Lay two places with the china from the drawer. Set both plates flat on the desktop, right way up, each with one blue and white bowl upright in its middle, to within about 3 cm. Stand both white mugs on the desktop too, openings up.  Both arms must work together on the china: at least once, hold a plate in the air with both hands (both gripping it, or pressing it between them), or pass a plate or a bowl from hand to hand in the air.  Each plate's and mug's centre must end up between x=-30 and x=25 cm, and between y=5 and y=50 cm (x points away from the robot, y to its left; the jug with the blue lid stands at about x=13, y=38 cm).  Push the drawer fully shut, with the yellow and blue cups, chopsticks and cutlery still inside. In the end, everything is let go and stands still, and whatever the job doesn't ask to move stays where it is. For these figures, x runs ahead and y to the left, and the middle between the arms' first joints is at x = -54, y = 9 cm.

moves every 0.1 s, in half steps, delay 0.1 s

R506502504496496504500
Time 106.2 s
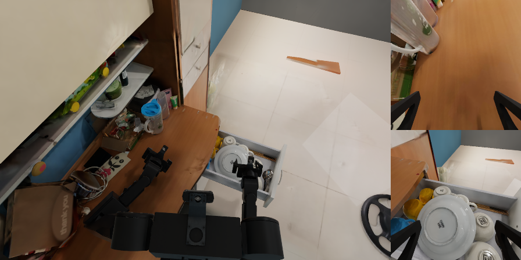C555 R572778396508539592600501491099e574786279 L458776403506563578584539462099e396759316

R512502507492494506500
R533500516489490511500
R546502525483486517500
R560512529479486517500
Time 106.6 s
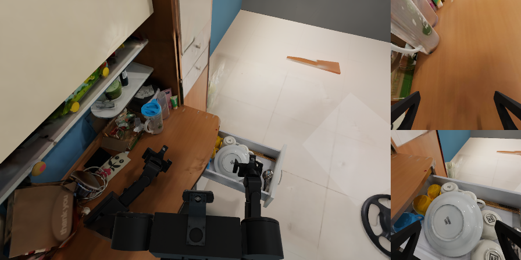C555 R572779397496546589600510500099e578785281 L458776403506563578584539462099e396759316

R558520529477486519500
R554534525475484519493
R550540525473484520493
R549546521473484520491
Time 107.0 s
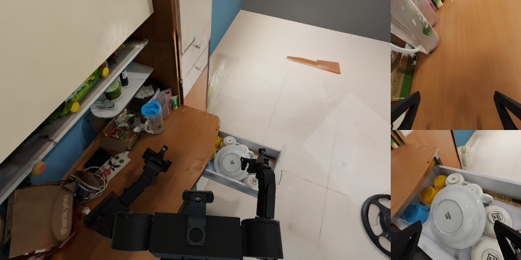C555 R579782401475557578596526512094e591781289 L458776403506563578584539462099e396759316

R543546520475484521495
R539556516471484522492
R535558514471484524495
R529558512471484524500
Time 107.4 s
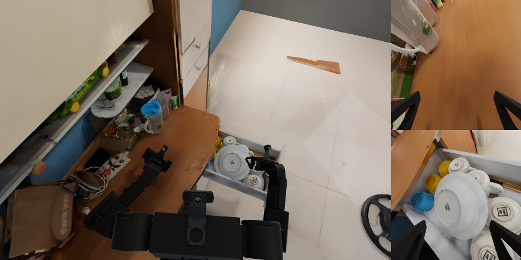C555 R584790404454563563587544520084e600776297 L458776403506563578584539462099e396759316

R523564509471484522500
R514566505471482522500
R510564501471484522500e535460554
R512546501481492513500e534466536
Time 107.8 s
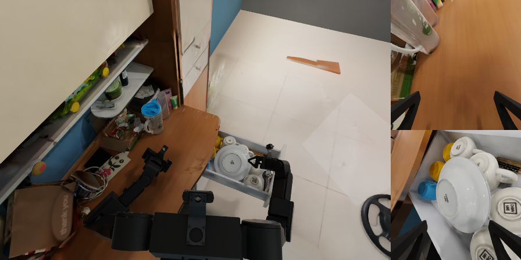C555 R586799405435562545575562523082e605770306 L458776403506563578584539462099e396759316

R516544497486494503500
R506536498490496505500
R498532502490496505500
R496526502492496504500e513482521
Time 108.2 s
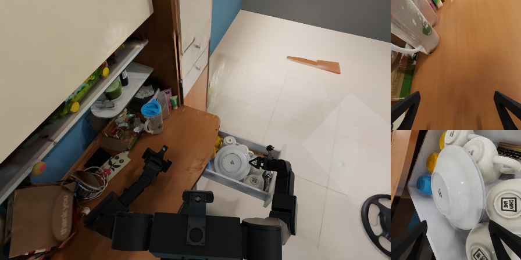C555 R589806405431562537571567521082e609766311 L458776403506563578584539462099e396759316

R496516502494498504500e517480515
R506518498
R510516499
R504518502
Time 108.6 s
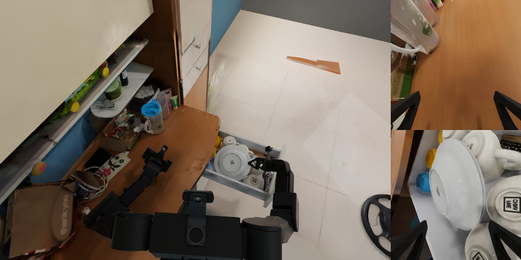C555 R588809405428561534569569521082e611763314 L458776403506563578584539462099e396759316

R500518500
R498514500
R496510502e508488508
R496506502e510488507
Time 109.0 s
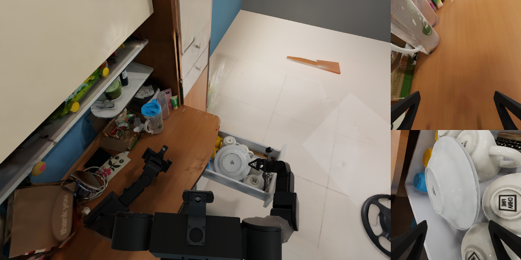C555 R588811405428561534569570520082e611763315 L458776403506563578584539462099e396759316

R502504500
R508502502
R504502502
hold
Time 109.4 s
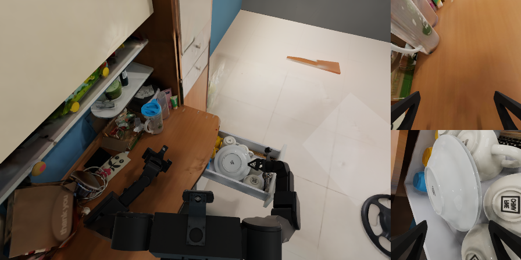C555 R588812405428561534569570520082e612762315 L458776403506563578584539462099e396759316

hold
hold
hold
hold
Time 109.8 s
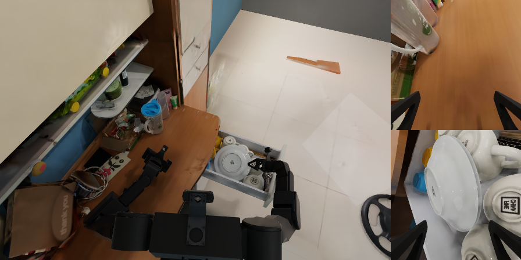C555 R588812405428561534569570520082e612762316 L458776403506563578584539462099e396759316

R498502502
R492506504
R483514511
R473520514
R461524516
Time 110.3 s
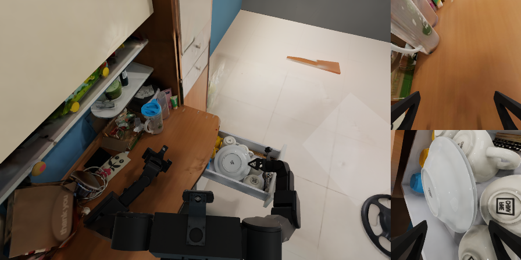C555 R589813406430562535570568520082e611761317 L458776403506563578584539462099e396759316

R451528513
R451528511
R457526511
R463520510
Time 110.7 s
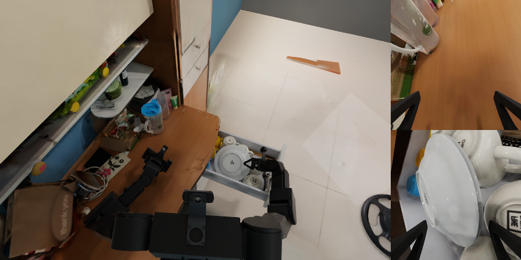C555 R583818409430562535570568520082e608762321 L458776403506563578584539462099e396759316

R465516510
R472512506
R476508501
R482504499
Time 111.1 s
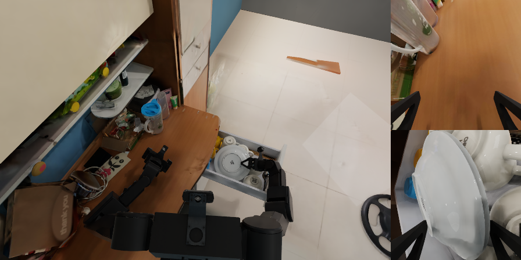C555 R580820411430562534570569520082e606762323 L458776403506563578584539462099e396759316

R482500499
R478492499502498508500
R478484501503498512500
R476476501505498516492
R478472503509500520492
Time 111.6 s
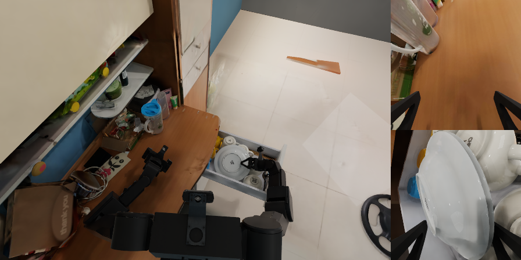C555 R579818411427560534568571520081e606762323 L458776403506563578584539462099e396759316

R478472505509500520486
R476476505505500520491
R472472508503502522484
R471468512503502522490
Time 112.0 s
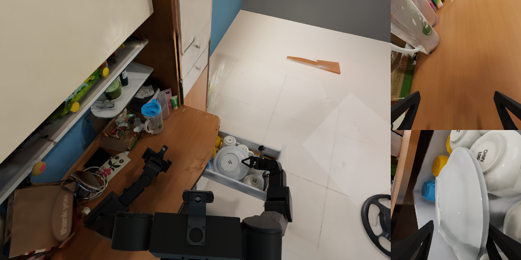C555 R578813411421550536560577523063e605762323 L458776403506563578584539462099e396759316

R465464514501502522484
R461460516501504520490
R455452519501504520486
R449446519503502520492
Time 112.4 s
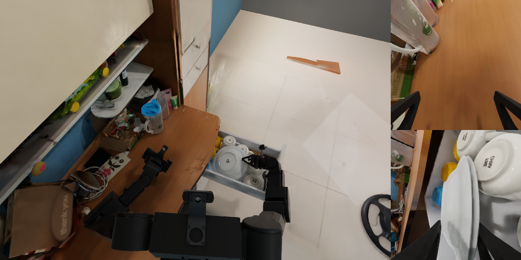C555 R576809413418542538551584517043e604764323 L458776403506563578584539462099e396759316

R449450517501500520488e488510499
R451454513499500518492e490506499
R460468506499498510491
R466472504501498510500
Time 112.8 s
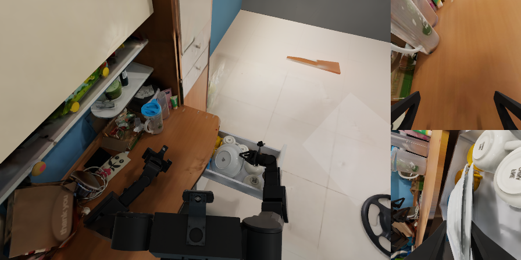C555 R570802416415534540542590512029e602765323 L458776403506563578584539462099e396759316

R472478502502498508500
R474482502504498506500
R476486499504498506500
R476488497504496506500e500500498
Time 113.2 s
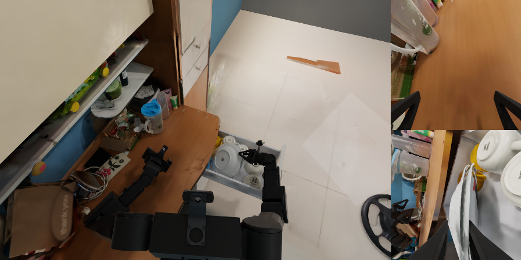C555 R569800417415533540541591511026e602765323 L458776403506563578584539462099e396759316

R476488497504496504500e500500500
R482496495
R492494498
R494496500
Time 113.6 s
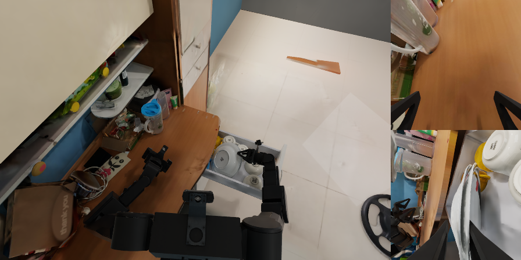C555 R567799417414532539539591513026e602765323 L458776403506563578584539462099e396759316

R494498500
R496498500
R496498498
R496500500
R496500500
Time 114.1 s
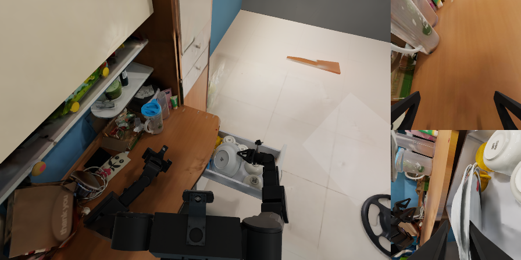C555 R567798417413531539539591513026e602765323 L458776403506563578584539462099e396759316

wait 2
R496502500
R494502502
R488504505
R482508507
R482508505
R486506507
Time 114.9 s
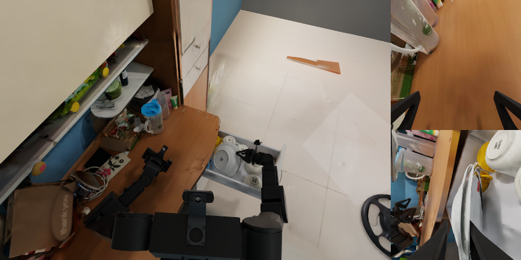C555 R565799417413530539538591514026e602765323 L458776403506563578584539462099e396759316

R496502506
R500502506e506492508
R500500506500500498474e506492508
R506500504500500498474
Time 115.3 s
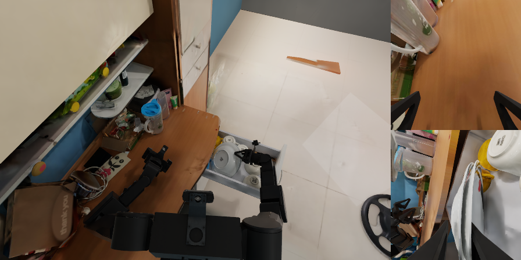C555 R562800417413530539538592513020e601766323 L458776403506563578584539462099e396759316

R512496507502502498486
R512500503500502498489
R508500502500502498489
R506500502500502498489
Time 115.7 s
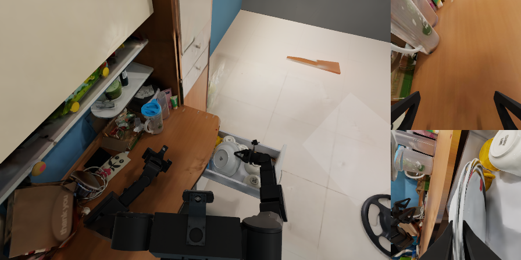C555 R562799417413530538538592514012e601765324 L458776403506563578584539462099e396759316

R506496502 L500500502502502502500
R506492502 L500500502502506502500
R508478502 L500500506506512504500
R510462501500500496490 L498500508508514508500
R514438501501498488490 L492508508507514510493
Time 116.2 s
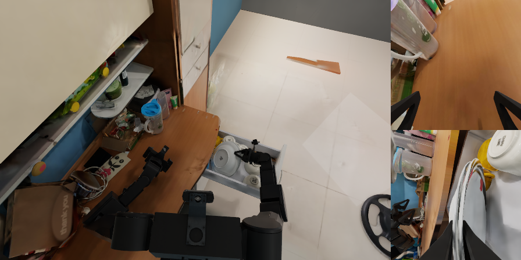C555 R562798418413532539539592510012e602765324 L459774404510559580581541459099e395758316

R518418499503498480490 L497512510507518510493
R508428500509496487490 L490510509502510508500
R498418502513494485490 L488506509502506508500
R496414504509498479490e538470500 L497502510506510506500
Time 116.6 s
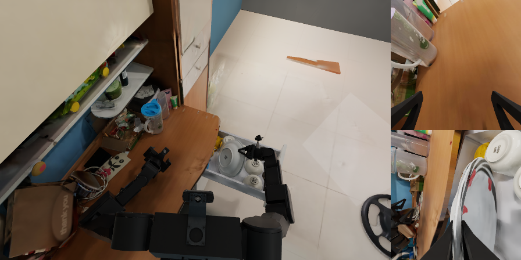C555 R567791418418544537550587506010e608762322 L460775404516556581575547453092e392755316

R490396505513494479490e542462504 L493504510506512508500
R492378506519490477490 L489506513505510510494
R486372509519490475490 L491504513507510510494
R476378503517488477490 L493502512506510508500
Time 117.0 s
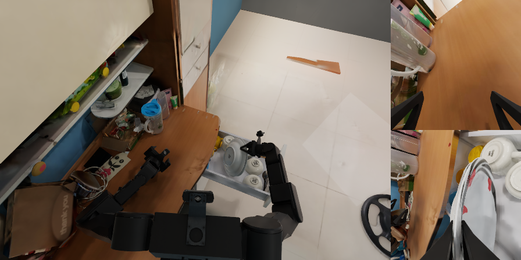C555 R569782417427558536564577505010e614757322 L460775406521553582570551449088e390753316

R472380498519486477490 L491506511504512508500
R471386492519486475490 L491504515506512508500
R475396489517486477490e535440524 L489504513506510508500
R469394488519480477490e536430528 L491506513507512510494
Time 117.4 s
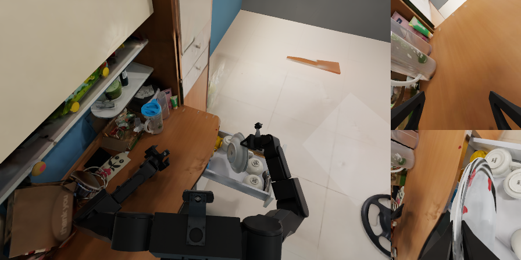C555 R566767416436569534576564511010e618749325 L461775407527549582563555446086e388751317

R471394484518476473490 L493506512509514510494
R473414490517482481490 L489504513506508508500
R469428492521478487490 L489506513505510510500
R469440492523472485490e521442517 L493504514509514510500
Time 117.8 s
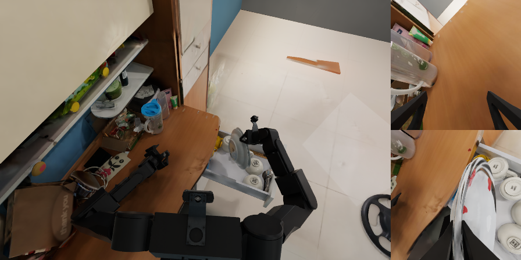C555 R563754413444577532583550525010e623739330 L462775408533546582556560443080e387748318

R472448494527468484490e525438515 L489504519511516511494
R480446499531466484490 L489508517509516512494
R478456505531468490490 L489508515509516512493
R474468504527468490490 L489506517509516512500
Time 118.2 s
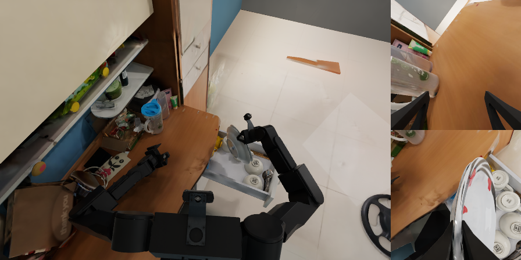C555 R558749412446578531579535550010e625731332 L463775410542542581545567442074e386746319

R478470507527470490490e507466514 L487506517509514512495
R481468511530472492490e507462514 L487506517509514510500
R482466509530470492490 L489506515509516510495
R485472511530472492490 L487508517509516512500
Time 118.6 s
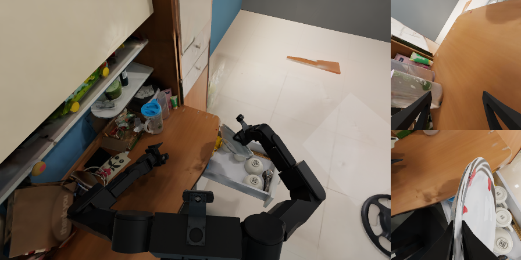C555 R554748412445577532567519572010e626727335 L463775412550538578534574442068e385743321

R481476513528474492490 L487506519509516512494
R475474513528472494490 L487506517509514512500
R465472516530468496490 L487506517509514512495
R457474521530468496490 L489508515509516510500
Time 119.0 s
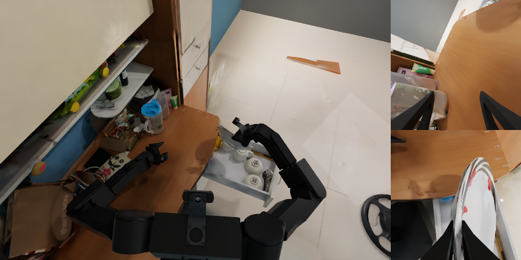C555 R552749413445576533552500586010e625725336 L464775414558536574523580444061e385741324

R455478523530470496490 L489508517509516510495
R457480523530470498490 L487508517509514512500
R455480523530470498490 L487506517509514512495
R455482525530472498490 L487506517509516510500
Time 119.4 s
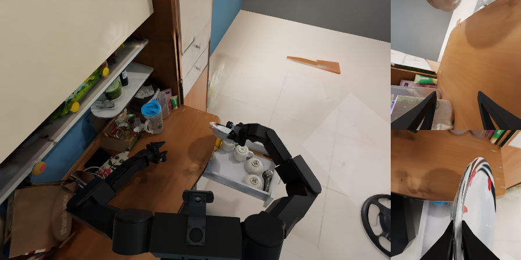C555 R546751415442574535530480593010e622726341 L465775416565533568511585448055e385739326

R451482523530472500490 L487506517509516510495
R449482521530470502490 L485508519509514512500
R447480521532470504490 L489508519509514512494
R447476523532474504490 L491506519509516510500
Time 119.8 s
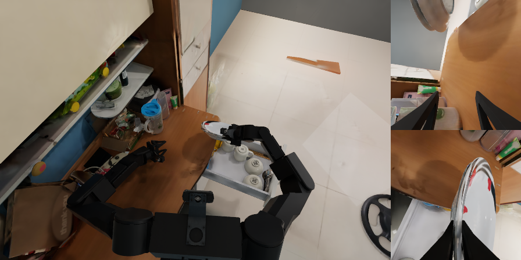C555 R540756418439571535508461592010e617727345 L465776417572533561499588453049e385737329

R445476517532474506490 L495506516508516508495
R440486507534472506490 L495506518509514510500
R436498500535472510490 L499508516509516510495
R431504492535472510490 L505504516508518508500
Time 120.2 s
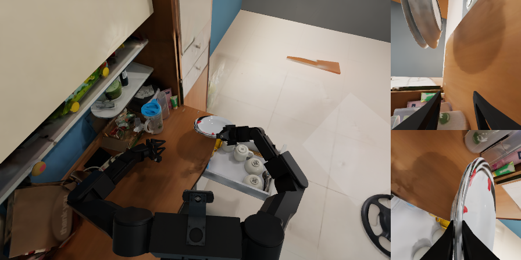C555 R534759422435565538491443582010e613730347 L464776419577534554488591460042e386735332

R423518484537472510490 L503504518508516508495
R419524483537470512490 L501506518510516507500
R419530477535472514490 L503506516508516506495
R423532478535476514490e474546494 L503508516506514506500
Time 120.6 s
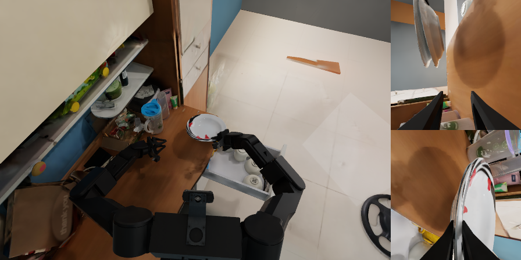C555 R526769422427555541480426564010e611735346 L464776421582534546479593469036e388734336

R439512484525482513490 L501506514506510506500
R443510487521486513490 L501504514504510506500
R450508497529486512490 L503506510504512506500
R452508499525488515490 L503504514506510506500
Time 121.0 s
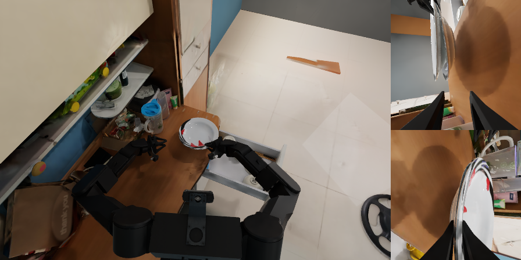C555 R518779419422546541476416548011e607742345 L464777422585535540473593475034e389733339

R457514492517490511490 L503504512506510506493
R462508494515492509490 L503506510504508504493
R468494498515492509490 L503504512504508504500
R470482502515494511490 L503504510502508504500
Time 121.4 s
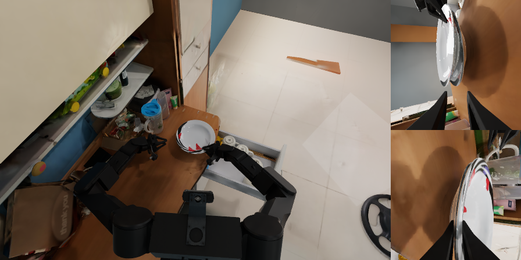C555 R515787418419542541474412539011e604746343 L465777424587535535469593481026e391733341

R468476502513494511490 L503502510
R468478500511494509490 L502502508504504504500
R468478498509494510490 L504504506504508504500
R468478500509496510490 L504504508504508504500
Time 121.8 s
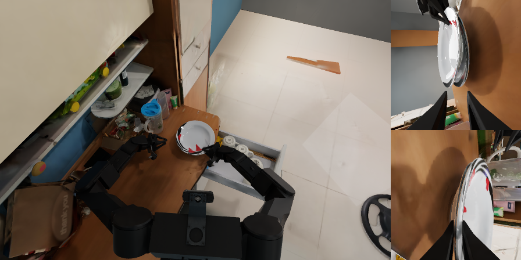C555 R515790419419540542474410535011e603747343 L465777424587536532467593485026e392732342

R470478500509496510490 L503504512504504504500
R470478498507496510490 L502502508
R472478496505496510490 L502504506500504502500
R472478496504496508490 L504502504
